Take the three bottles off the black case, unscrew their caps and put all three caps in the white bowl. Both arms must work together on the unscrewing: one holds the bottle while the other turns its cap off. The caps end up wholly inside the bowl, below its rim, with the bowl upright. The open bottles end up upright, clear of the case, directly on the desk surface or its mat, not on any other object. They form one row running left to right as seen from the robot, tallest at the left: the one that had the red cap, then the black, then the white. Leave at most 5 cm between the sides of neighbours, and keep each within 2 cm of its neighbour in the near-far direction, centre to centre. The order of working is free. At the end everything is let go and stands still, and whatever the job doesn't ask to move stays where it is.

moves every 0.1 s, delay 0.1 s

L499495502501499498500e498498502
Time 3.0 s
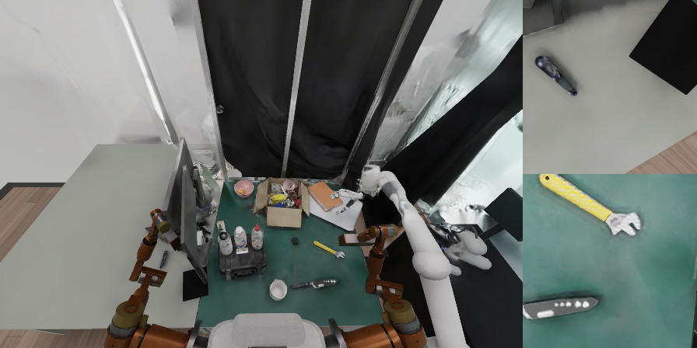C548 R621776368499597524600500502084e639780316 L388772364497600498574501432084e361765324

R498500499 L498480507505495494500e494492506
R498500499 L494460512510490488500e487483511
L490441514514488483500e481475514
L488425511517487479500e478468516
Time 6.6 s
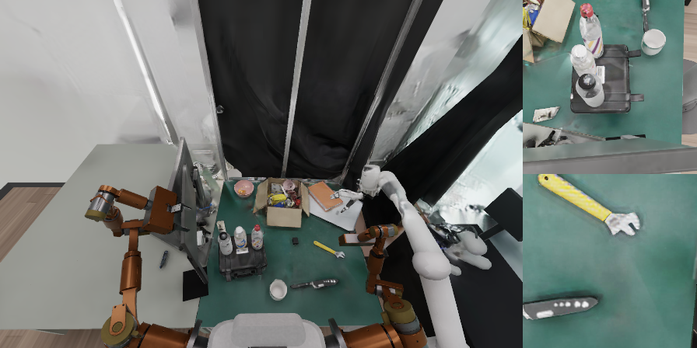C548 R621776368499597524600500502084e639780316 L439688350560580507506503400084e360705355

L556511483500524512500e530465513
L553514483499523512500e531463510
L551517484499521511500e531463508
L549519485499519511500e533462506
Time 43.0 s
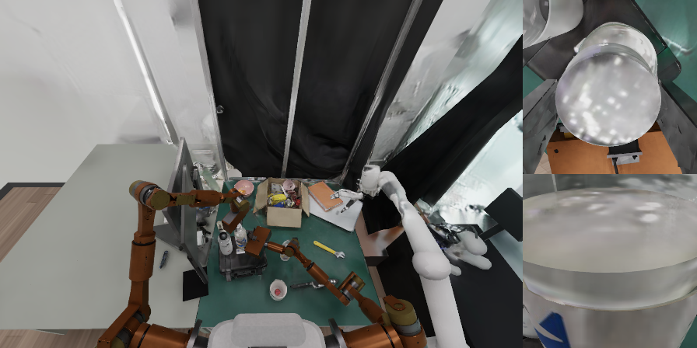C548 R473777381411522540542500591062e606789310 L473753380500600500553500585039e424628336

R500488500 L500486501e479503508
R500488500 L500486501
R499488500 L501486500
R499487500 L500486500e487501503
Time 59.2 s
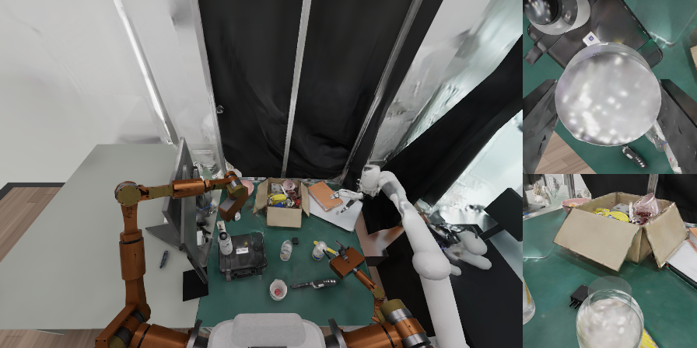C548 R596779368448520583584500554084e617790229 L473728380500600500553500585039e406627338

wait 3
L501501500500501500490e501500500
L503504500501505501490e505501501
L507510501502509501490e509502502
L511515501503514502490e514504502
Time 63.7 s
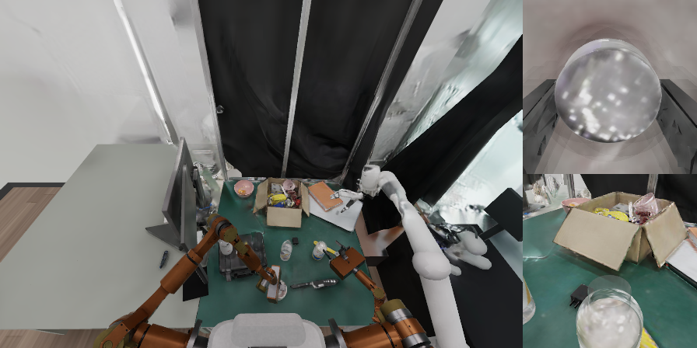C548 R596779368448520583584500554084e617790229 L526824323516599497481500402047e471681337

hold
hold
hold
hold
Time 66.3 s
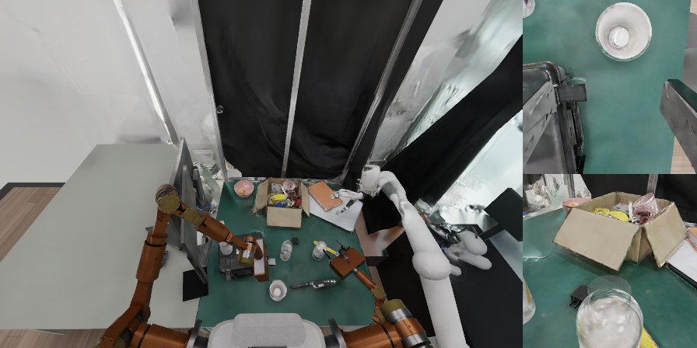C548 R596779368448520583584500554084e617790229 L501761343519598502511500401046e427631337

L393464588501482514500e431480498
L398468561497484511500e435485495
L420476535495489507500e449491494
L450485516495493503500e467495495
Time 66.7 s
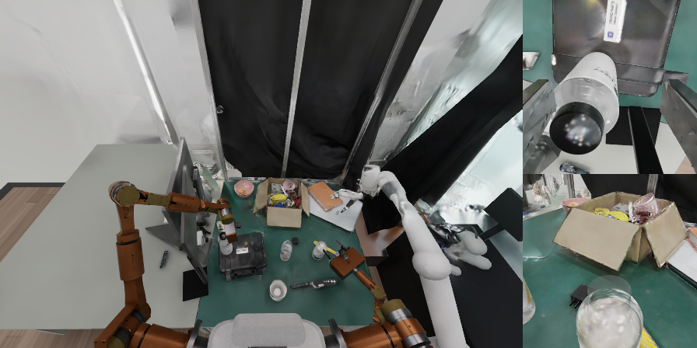C548 R596779368448520583584500554084e617790229 L459748371500600502532501405046e404625336

L482493505498497500500e486498497
L497498501
hold
hold
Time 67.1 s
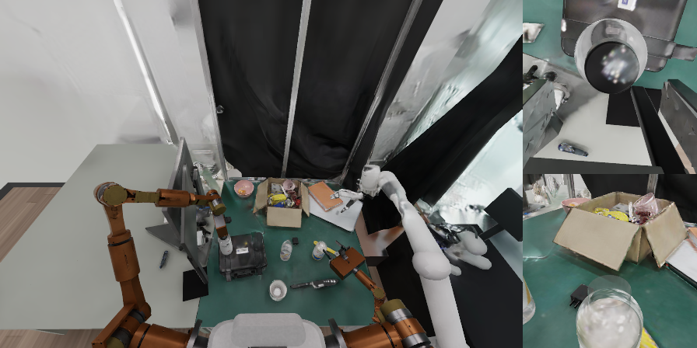C548 R596779368448520583584500554084e616791230 L454746372500600500535500406046e397624335

hold
R495499502e500501503
R480497509500497503500e499504511
R459494517501493506500e498508522
R439489523502490509500e497511533
R422485525501488510500e495512542
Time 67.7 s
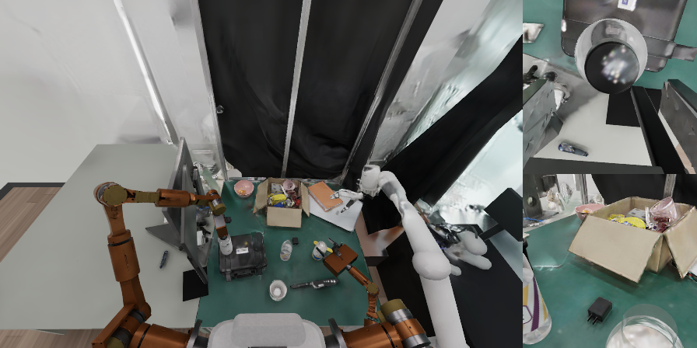C548 R580778373439515578579507561084e615793239 L454746372500600500535500406046e397624335

R407481524501485509500e494512551
R396477518501483508500e493511558
R389476511501481506500e493508563
R388478502502480503500e492503567
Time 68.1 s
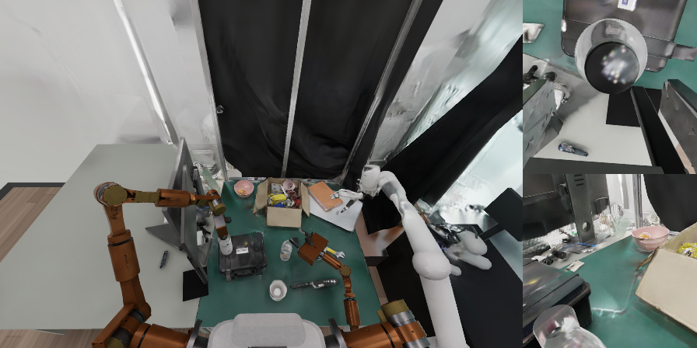C548 R537770380420507560560516578084e612797261 L454746372500600500535500406046e397624335

R393482493502481500500e492499566
R400488487502483497500e491494565
R408494483503484494500e491490565
R422500482504486493500e492486560
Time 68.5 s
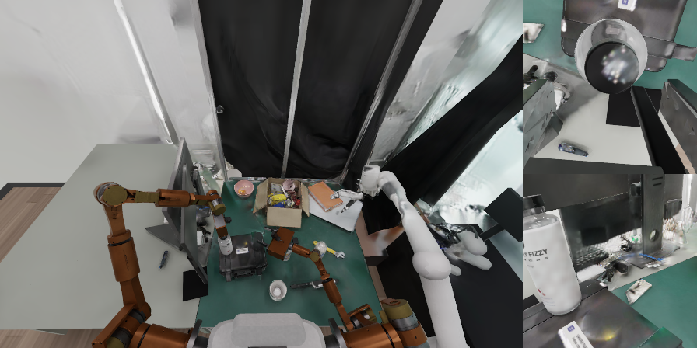C548 R493765375408509537538513592084e608796287 L454746372500600500535500406046e397624335

R436505484505489492500e492484554
R450509487505491492500e493484546
R462511489504493493500e494485537
R474509495503496494500e496487528
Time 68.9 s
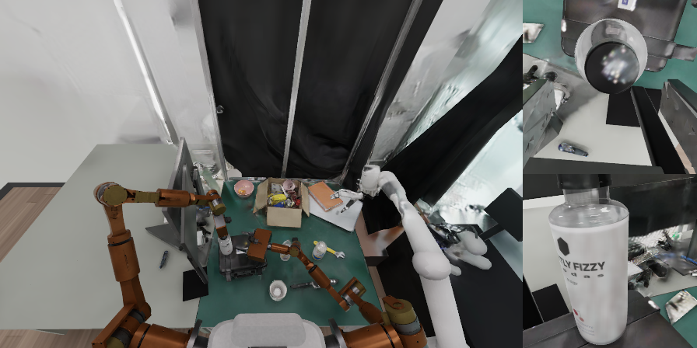C548 R470769368405517525526504597084e605790307 L454746372500600500535500406046e397624335

R486505498503498496500e497492517
R496501499e499497506
hold
hold
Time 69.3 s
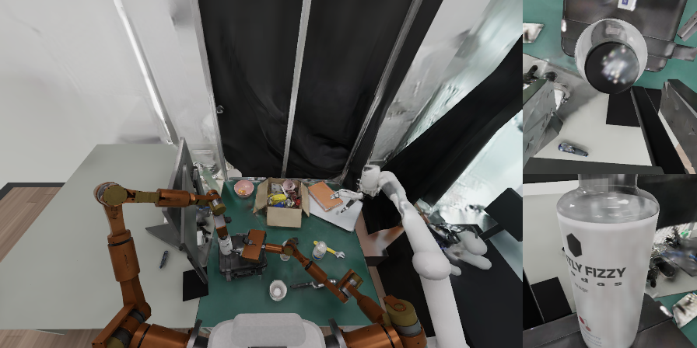C548 R467770368405520523524500597084e605788312 L454746372500600500535500406046e397624335

hold
hold
R497505501 L499504500500500500514
R495511502 L499507499500500500514
R495513501 L499508499
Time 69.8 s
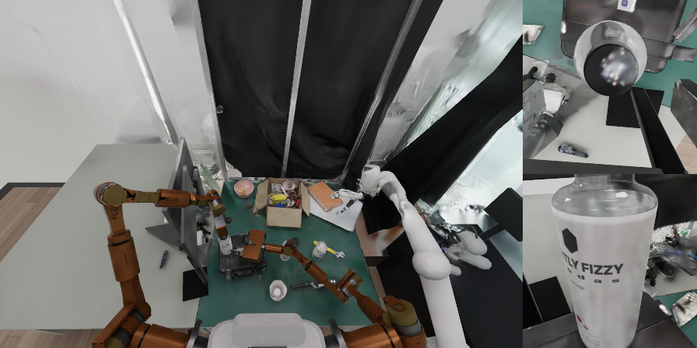C548 R466773369405520524524500597084e604788312 L455747371501600500534500406060e398624335

R494513500 L499509499
R494513501 L499509499
R496510501 L500506500
R494504501 L500505500
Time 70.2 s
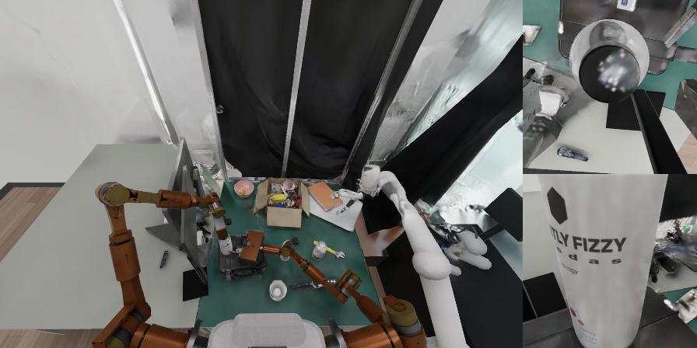C548 R464778369405520524524500597084e603788312 L454750371501600500534500406060e398625336

R491501502e496495508 L499504499
R490500502e496495510 L499504499
R491499503 L500504500
R493499502 L500503500
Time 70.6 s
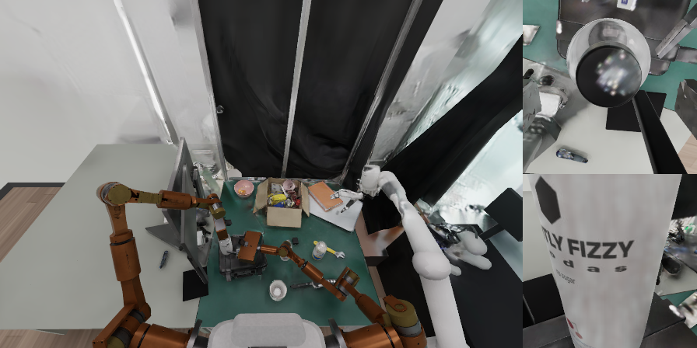C548 R460778370405520524524500597084e601786314 L454752371501600500534500406060e399626336

R493499501 L499503500
R493500501 L499503500
R494500501 L500503499
R495500501e499496508 L500502499
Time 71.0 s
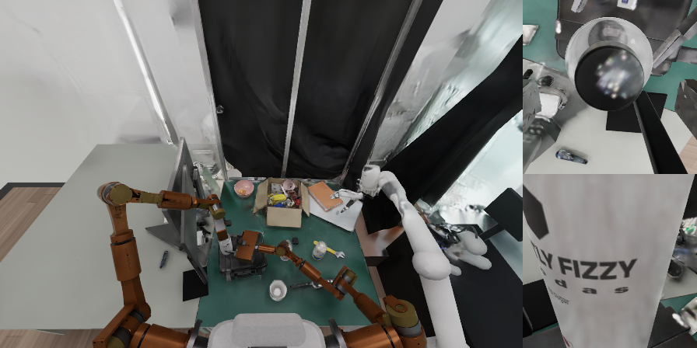C548 R458778370405520524524501597084e599785316 L454753371501600500534500406060e399626337

R495499502e500495509 L500502500
R496498502
R497500501 L500502500
R496500500
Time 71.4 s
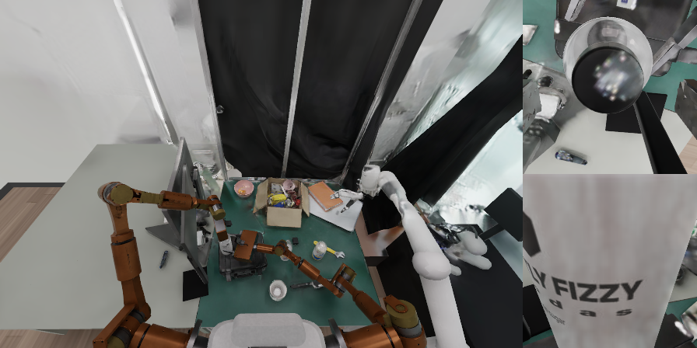C548 R456778371405520524524500597084e599784317 L454754371501600500534500406060e399626337

R497500501 L499502500
R497499501
R498500501e502496508 L500501499
R498500500e503495508
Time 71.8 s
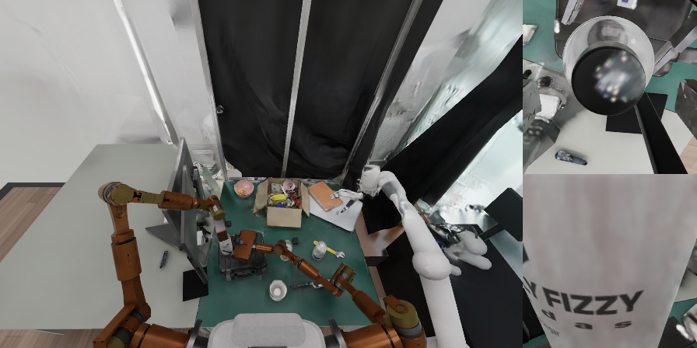C548 R454778370405520523524501597084e598784318 L454754371501600500534500406060e400626337

R498499501 L500501500
R497500501
R498500501 L500501500
R498500500
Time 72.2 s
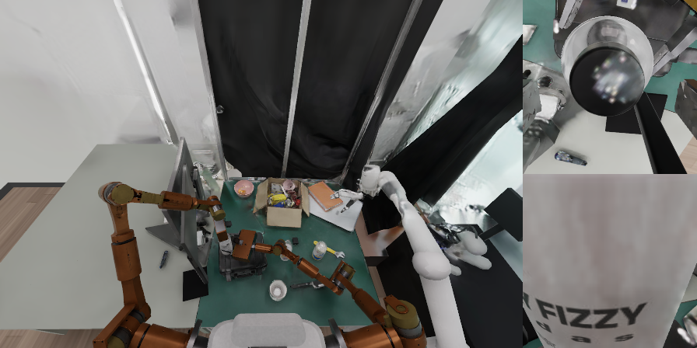C548 R454778371405520524524500597084e598783320 L454755371501600500534500406060e400627337

R497500500 L500501500
R497500501e501496507 L500502500
R498499501e502495508
R498498501
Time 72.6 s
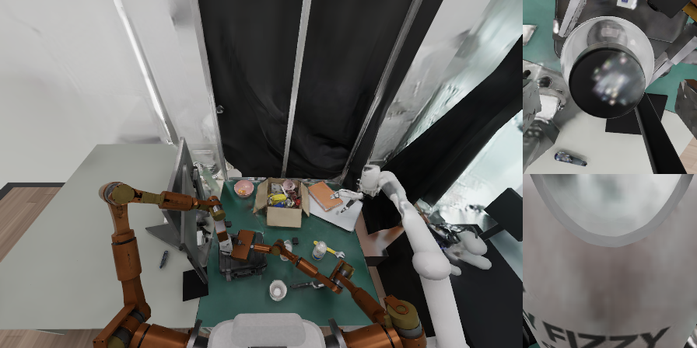C548 R452778371405520523524500597084e597782321 L454755371501600500534500406060e400627338

R499500501500500500471
R500500500500500500471
R500500499500500500489
R500500500500500500490
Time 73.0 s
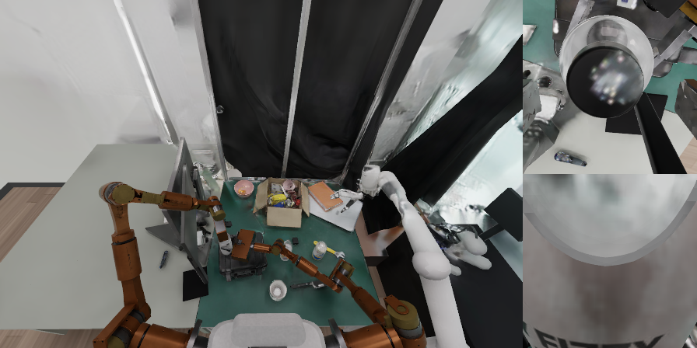C548 R452778371405520524524501597066e598781322 L454755371501600500534500406060e400627338

R500500500500500500490
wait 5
L499506500
L500512501
L500515501
L500511500
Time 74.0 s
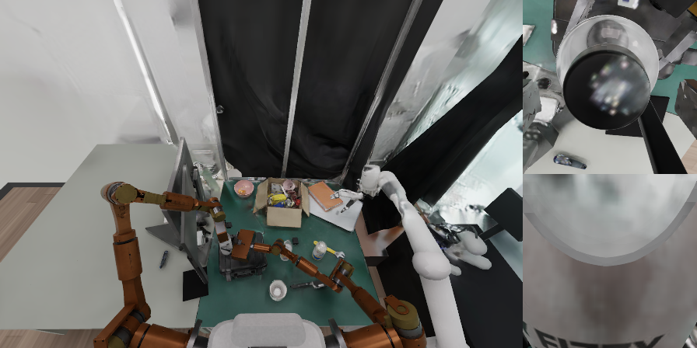C548 R452778371405520524524501597066e598781322 L454759371501600500534500406060e401628339

L499505500500500501469
Re502497504 L500501500500500501469
Re502497504 L500500500500500500487
L500500500500500500490
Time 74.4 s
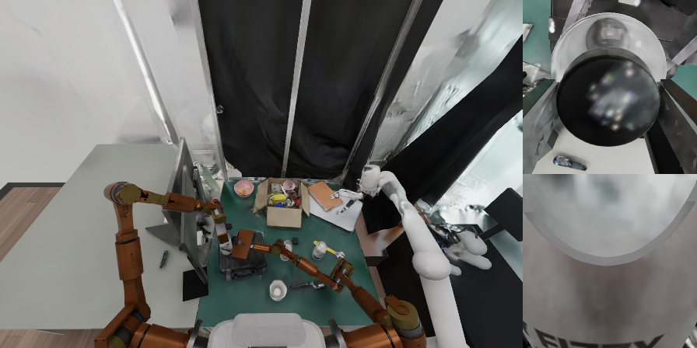C548 R452778371405520524524500597066e598781323 L454761371500600500534500406040e403629339

L500500500500500500490
L500500500500500500490
L500500500500476500490
L500500500500453500490
L500499500500448500490
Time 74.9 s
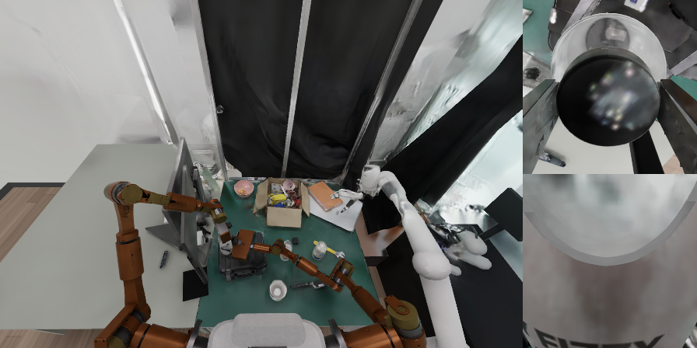C548 R452778371405520524524500597066e598781323 L454761371500600500565500424040e408626337

L500499500501447500490
L500499501501448500490
L500499501500448500490e516495492
Re503497506 L500498500500463500490e502499498
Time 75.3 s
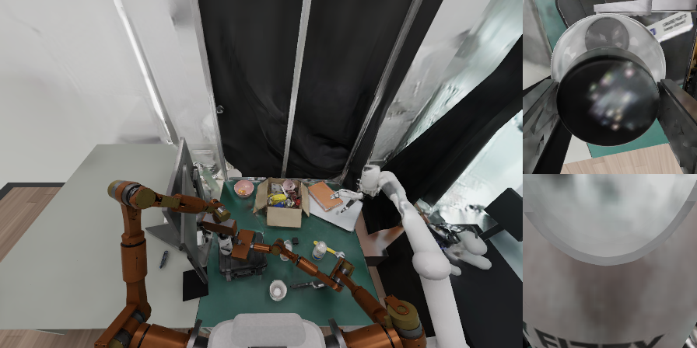C548 R452778371405520524524500597066e598781323 L454761371500600500600500496040e418622332

Re503496506 L500497500500478500490
L500497500500481500490
L500496500500482500490
L500497501500466501490e503498497
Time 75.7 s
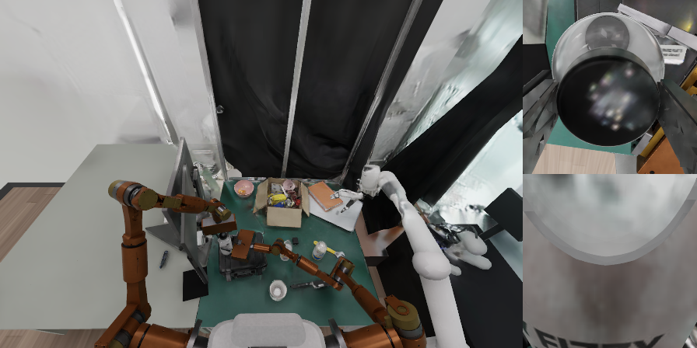C548 R452778371405520524524500597066e599780324 L454760371501600500596499528040e421621330

L500499501500451501490e509498496
L499500500500448500490
L500500499500447500490
L500494500500471500490e492498500
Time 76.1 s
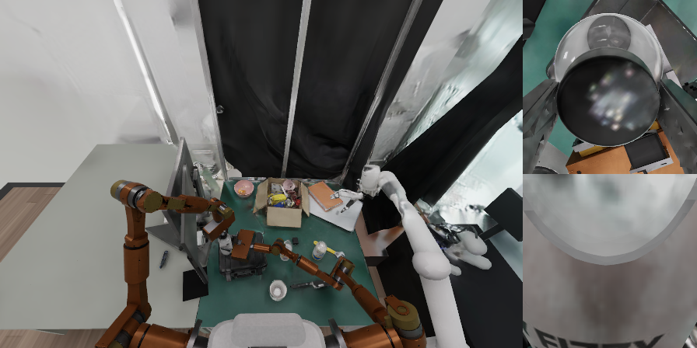C548 R452778371405520524524500597066e599780325 L454759371500600500547500588040e423620328

L500488500500495500490e482496501
Re503497505 L500492500
R500497500e502496506 L499492500
R500493500 L500488500
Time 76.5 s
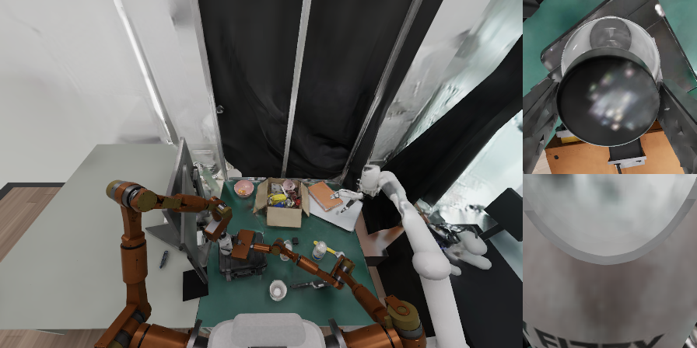C548 R452778371405520524524501597066e599779325 L453756371500600500543501590040e419619328

R500492500 L500485501e476498502
R500492500 L500486501e471500505
R500491500 L501486501
R500491500 L500486499
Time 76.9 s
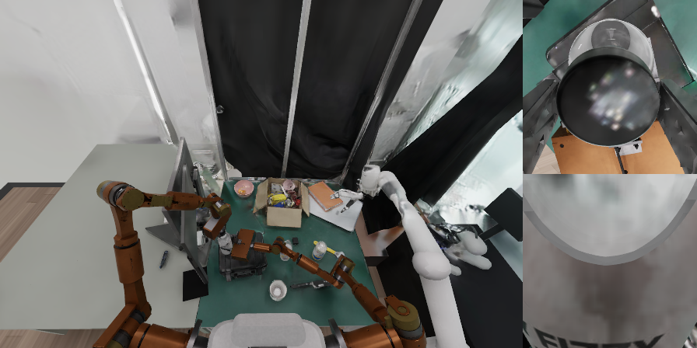C548 R452776371405521524524501597066e599779326 L453750371500600499543501590040e412618328

R500493500 L500490500e481501503
R500493500 L500490500e478503505
R500492500 L500488500
R499491500 L500486500
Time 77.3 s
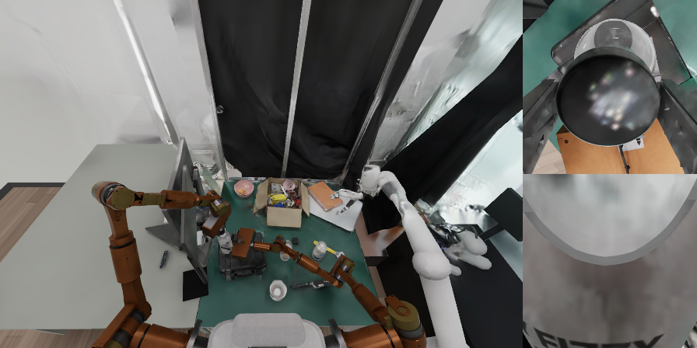C548 R453773372405521524524501597066e599779326 L453745370500600499543501590040e406618329

R500490501 L500485501e485500500
R500490500 L500485500e482501501
R499491500 L500486500
R500494500 L500490500
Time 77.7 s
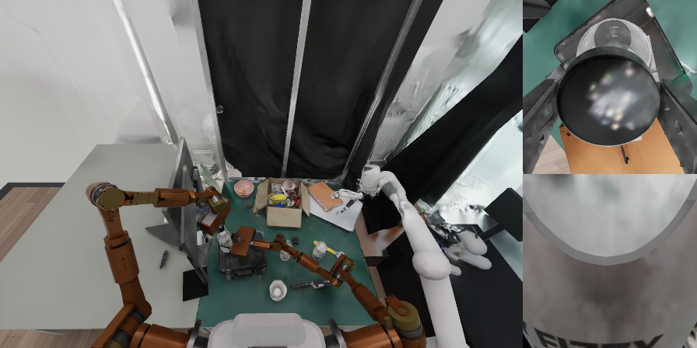C548 R453769372405521524524500597066e598778327 L453739370500600499543501590040e401617328

R500497500 L500495501
Le495502502
Le495502503
hold
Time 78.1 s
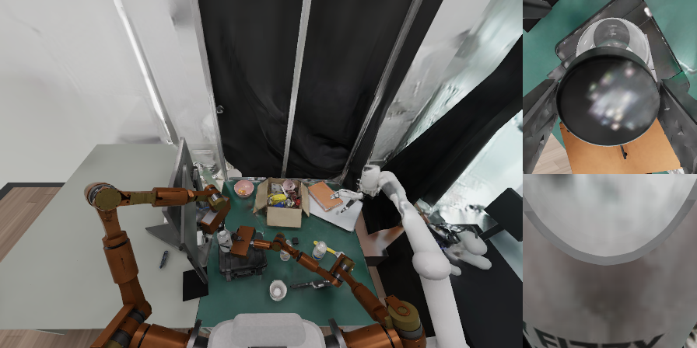C548 R453768372405521524524500597066e598778327 L454737371500600500543500590040e400617327

hold
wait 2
R503498500e502501499
R514494502499503501490e507507492
R530490507499507501490e514514482
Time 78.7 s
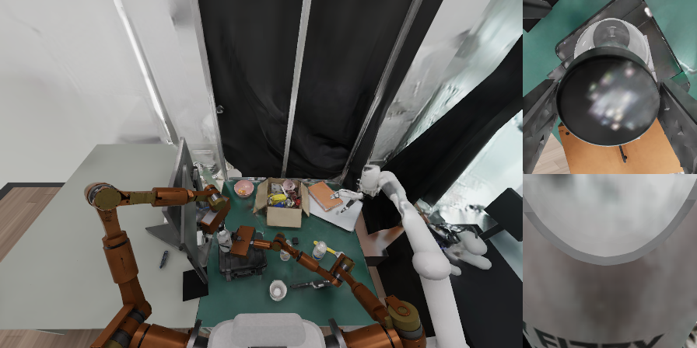C548 R453767371405520524525501597066e599779326 L454737371500600500543500590040e399617328

R547487514499511501490e520520473
R564485523499516501490e524522466
R580488531500521500490e527522461
R599489537500526500490e530522455
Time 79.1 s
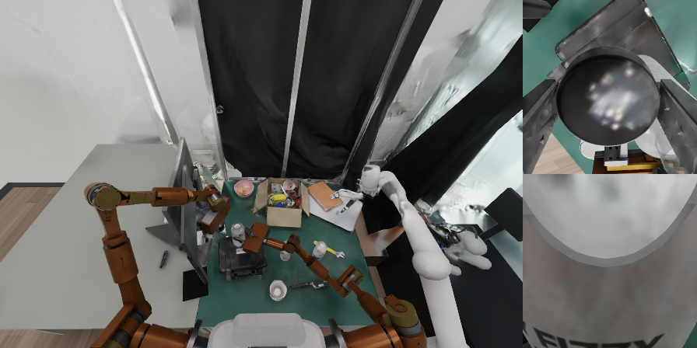C548 R480759381413519546547502588066e608787313 L454737371500600500543500590040e399617328

R613491538500530499490e530519454
R619495532499531499490e529515455
R620493524500531498490e527511458
R609494515500528498490e522508464
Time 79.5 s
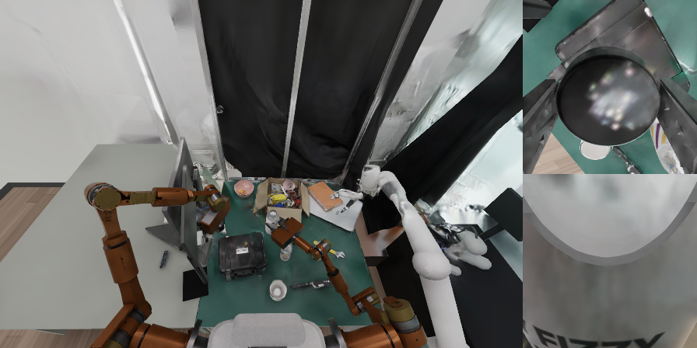C548 R530756396443521579581501558066e620793296 L454737371500600500543500590040e399617328

R586494507500521499490e517505472
R550498502500512499490e510502483
R519500500500505500490e504501493
R503500500
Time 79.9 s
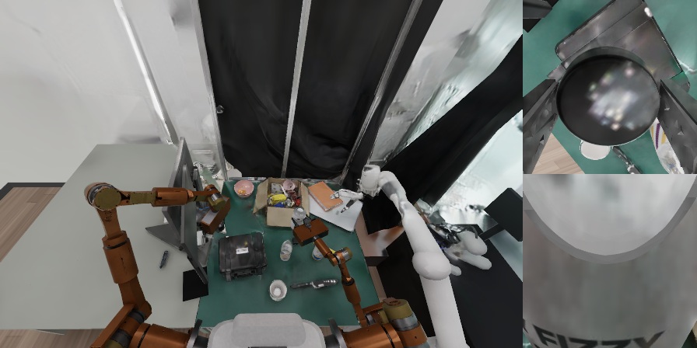C548 R554754398461521589592500540066e626795287 L454737371500600500543500590040e399617328

hold
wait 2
R503506498500501500490e501501493
R510521493500505500490e503504474
R517539484499508501490e505506450
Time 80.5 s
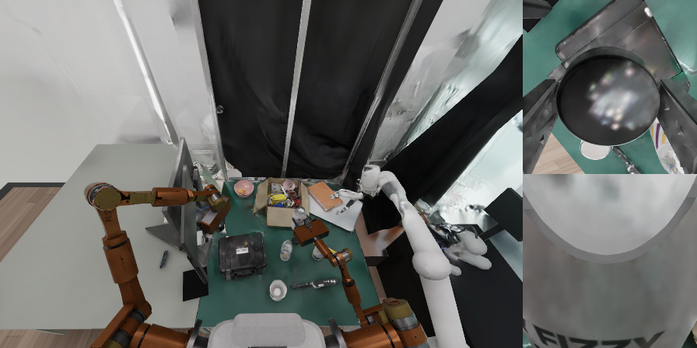C548 R556757397464520591593500537066e627796279 L454737371500600500543500590040e399617328

R521552472499509501490e507505431
R522555462499509500490e507500421
R518552455499508499490e505493420
R512544454499505498490e503488427
